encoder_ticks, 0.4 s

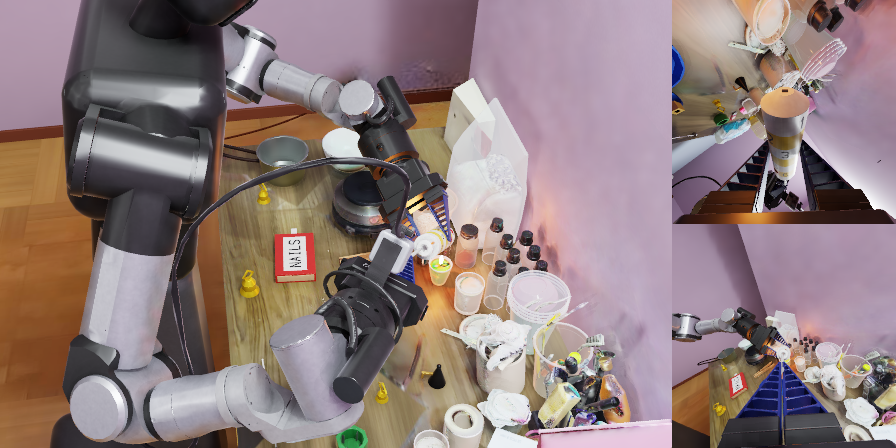R joints 8 -27 -36 -123 -109 81 -138, 314 -213 323, 54 83 -16, 81 -56 -18, 4. L joints -31 37 -35 -96 94 38 6, 406 -55 192, 29 -87 -38, 81 2 58, 40. Camera 104 -983 1110, 11 73 -67, 99 -14 0
2145,1736,1642,644,812,2966,477,4,1699,2466,1653,957,3113,2479,2122,40

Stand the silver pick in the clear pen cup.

2143,1721,1563,658,767,3024,499,0,1699,2466,1653,957,3113,2479,2122,0
